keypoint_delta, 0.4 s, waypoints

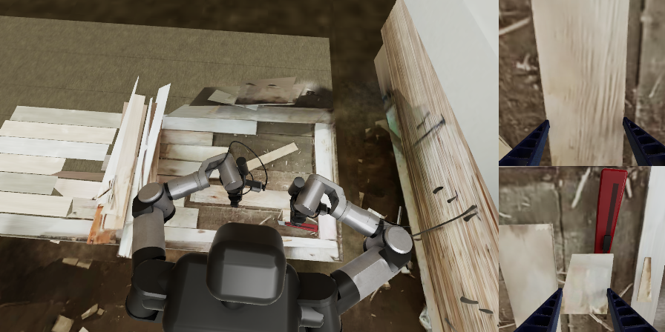R 192 1068 268, 1 100 1, -9 1 -100, 48. L -31 1124 370, 16 99 -1, -8 1 -100, 79. Camera 1141, 1 91 42, 100 -1 0

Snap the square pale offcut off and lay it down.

R400508430474501483479500517 L500500500501500517498500482
